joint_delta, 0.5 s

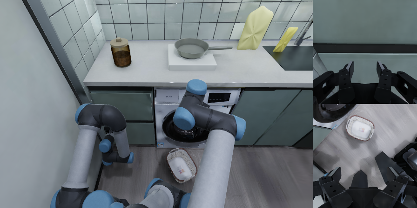R joints -204 -118 116 -89 -89 19, 325 -190 822, 0 1 -100, -67 -74 -1, 85. L joints -183 -21 120 -249 -87 -2, 605 314 417, 86 1 -50, 1 -100 0, 45. Camera -126 -66 1496, 68 4 -73, 4 -100 -2

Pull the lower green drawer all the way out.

L499616376360503510455
